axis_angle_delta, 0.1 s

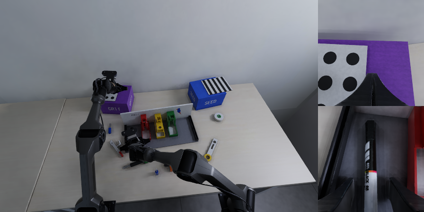R 346 161 19, 62 15 -77, 24 -97 1, 43. L 629 256 170, 63 -9 -77, -13 -99 1, 0. Camera -77 17 874, 62 -1 -79, -6 -100 -3

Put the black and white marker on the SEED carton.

right position: 0.1 0.1 -0.1; rotation: 1.00 0.05 0.03 0.5; gripper: 0.0
left position: 0.0 0.0 0.0
